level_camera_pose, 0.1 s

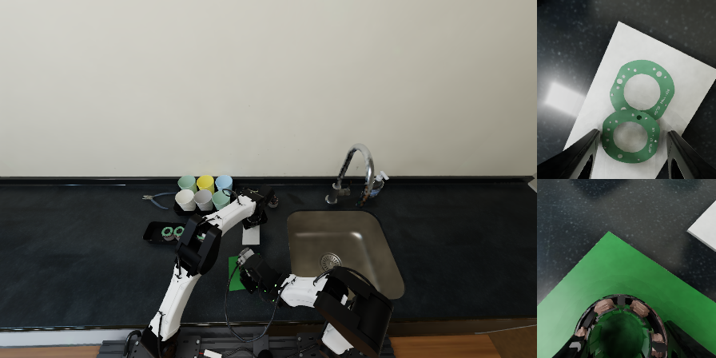R -65 825 272, -51 72 48, 68 0 73, 45. L -50 832 476, -9 97 23, 93 0 38, 50. Camera 849, 2 75 66, 100 -2 0
R484706318449572548568500573045 L488708369491597523593500538050

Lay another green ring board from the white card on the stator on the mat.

R484706318449572548568500573074 L487708369491597523593500538031
